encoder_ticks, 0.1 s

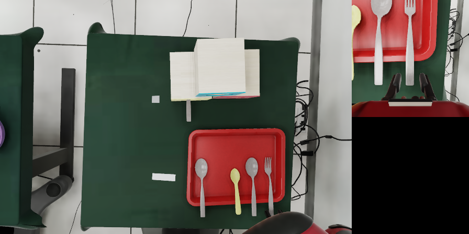R joints -36 -16 -22 95 -89 -31 151, 316 -310 55, 27 0 -96, 1 -100 0, 32. Camera 666 35 1050, -2 -1 -100, -1 -100 1
1640,1867,1798,3131,1036,1698,3772,32

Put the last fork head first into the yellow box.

1631,1882,1810,3121,1046,1707,3760,28
